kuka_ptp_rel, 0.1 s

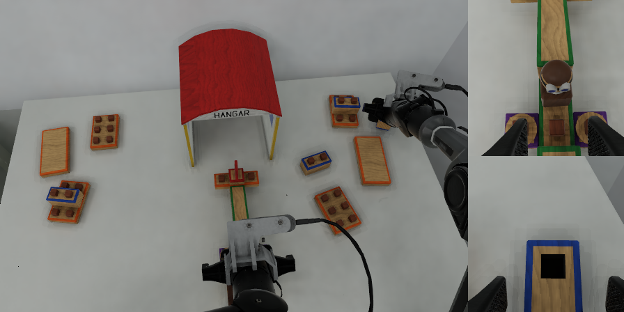R joints -10 124 -84 -32 17 41, 532 -402 47, 59 -24 -77, -37 -93 1, 60. L joints -78 98 -58 51 55 -106, 211 -3 131, 63 -2 -78, -1 -100 1, 37. Camera 31 36 772, 50 -6 -86, -11 -99 0

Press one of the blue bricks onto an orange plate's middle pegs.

R: PTP_REL {A1 0.00, A2 0.04, A3 0.03, A4 -0.05, A5 -0.04, A6 0.04}
R: GRIP(61.6)
L: GRIP(37.9)
